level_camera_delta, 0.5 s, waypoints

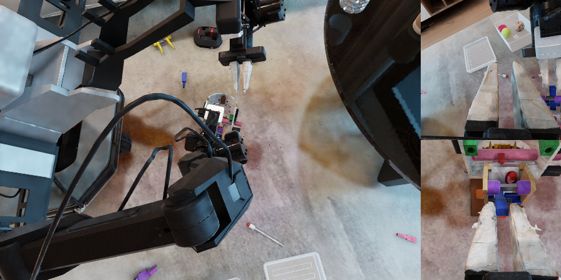R 4 752 276, 15 77 62, 97 -1 -23, 11. L 74 597 349, -2 18 -98, -94 33 8, 16. Camera 987, 0 94 33, 100 0 0

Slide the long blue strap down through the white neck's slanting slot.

R499516503502500499489 L500500500501500499501
